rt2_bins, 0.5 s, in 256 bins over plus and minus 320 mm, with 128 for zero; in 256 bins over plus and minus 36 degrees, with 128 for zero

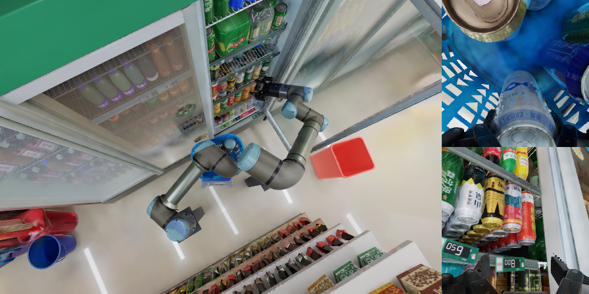R 474 -440 1227, 72 51 -47, -58 82 0, 77. L 343 -238 590, 11 -11 -99, 84 54 3, 65. Camera 49 18 2397, 18 -10 -98, -50 -87 0

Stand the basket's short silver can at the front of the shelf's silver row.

0 128 128 128 128 128 128 31 128 128 133 128 128 128 184
